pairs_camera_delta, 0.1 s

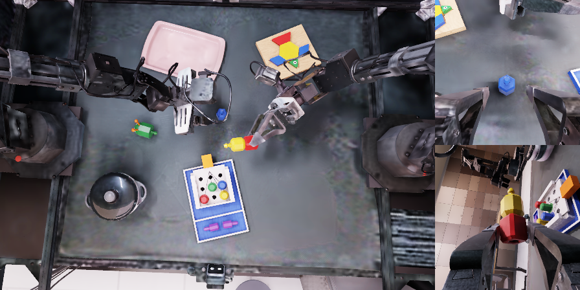R 78 -9 590, -79 60 -7, -11 -3 99, 31. L -11 -89 674, 71 13 69, -3 99 -16, 49. Camera 708, 0 -15 -99

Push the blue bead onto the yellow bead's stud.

R: grip=-10 | L: position x=+2 y=-2 z=+1 grip=+1
